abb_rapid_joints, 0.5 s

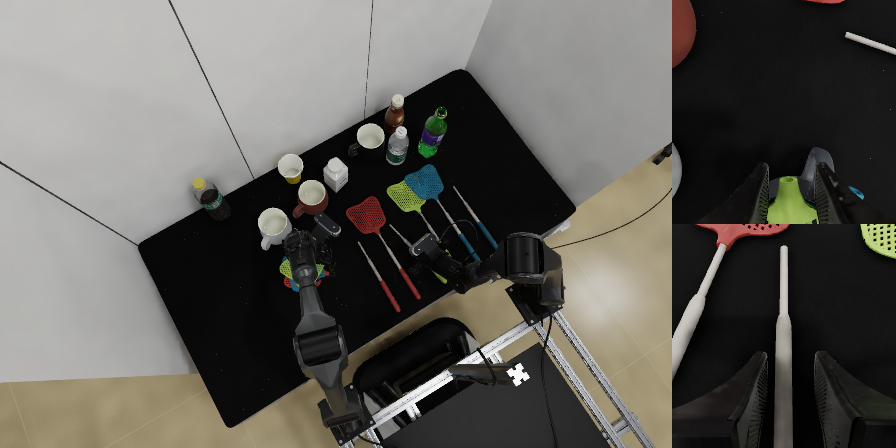R joints 57 116 -29 52 -43 -11, 277 -96 12, 73 15 -67, 21 -98 1, 26. L joints -16 110 -81 -13 55 62, 388 161 106, 9 -23 -97, -94 -34 -1, 26. Camera 85 254 1362, 26 -13 -96, -49 -87 -1
T_ROB_R: MoveAbsJ [57.2,115.5,-29.1,51.7,-42.7,-10.8], vmax, fine, tool0;
T_ROB_R: g_MoveTo 25.9;
T_ROB_L: MoveAbsJ [-16.0,109.9,-81.3,-12.7,55.3,62.1], vmax, fine, tool0;
T_ROB_L: g_MoveTo 25.6;

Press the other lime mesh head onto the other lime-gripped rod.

T_ROB_R: MoveAbsJ [56.9,116.3,-29.6,50.6,-42.8,-9.6], vmax, fine, tool0;
T_ROB_R: g_MoveTo 22.4;
T_ROB_L: MoveAbsJ [-16.0,110.2,-81.1,-12.8,54.9,62.1], vmax, fine, tool0;
T_ROB_L: g_MoveTo 20.5;
